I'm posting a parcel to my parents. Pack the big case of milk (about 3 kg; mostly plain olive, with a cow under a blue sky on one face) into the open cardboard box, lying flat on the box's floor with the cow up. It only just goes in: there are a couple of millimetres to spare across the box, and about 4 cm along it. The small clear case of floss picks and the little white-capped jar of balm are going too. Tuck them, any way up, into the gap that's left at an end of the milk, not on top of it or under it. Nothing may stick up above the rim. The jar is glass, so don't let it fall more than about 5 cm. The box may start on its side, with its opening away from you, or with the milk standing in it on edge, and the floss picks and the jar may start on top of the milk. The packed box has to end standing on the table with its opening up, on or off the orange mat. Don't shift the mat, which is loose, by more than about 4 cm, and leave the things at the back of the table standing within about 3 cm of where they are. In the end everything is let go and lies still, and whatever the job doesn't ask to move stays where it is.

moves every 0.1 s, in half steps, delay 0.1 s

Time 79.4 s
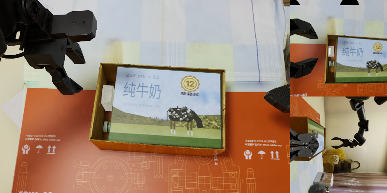C572 R562663304401499517517500599000e610649208 L453668318519598499498499400062e392570262

L482494505500498494500
L484496503500498496500
L486496505500498496500
L486494505500498494500
L484494505
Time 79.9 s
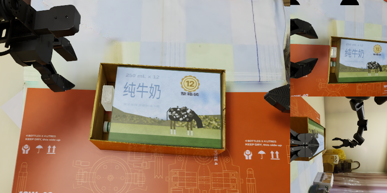C572 R562663304401499517517500599000e610649208 L449667319524597499499499400062e387572259

L486496505500498496500
L494498502
hold
hold
hold
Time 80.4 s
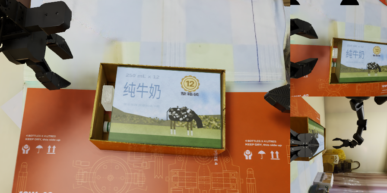C572 R562663304401499517517500599000e610649208 L447666320526597499500499400062e385573257

hold
hold
hold
hold
hold
